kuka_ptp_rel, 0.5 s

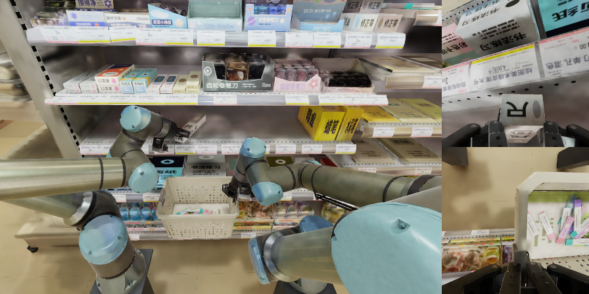R joints 105 -119 151 -136 -87 17, 236 -86 656, 21 13 -97, 0 99 13, 4. L joints 35 -122 144 -160 -65 -21, 420 130 853, 73 -31 -61, 39 92 -1, 37. Camera -342 -7 1316, 82 -3 -57, -2 -100 1

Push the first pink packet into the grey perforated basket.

R: PTP_REL {A1 6.63, A2 6.45, A3 -0.30, A4 -6.39, A5 -1.58, A6 6.43}
R: GRIP(0.1)
L: PTP_REL {A1 3.64, A2 0.31, A3 0.12, A4 -0.50, A5 0.27, A6 -0.02}
L: GRIP(0.0)
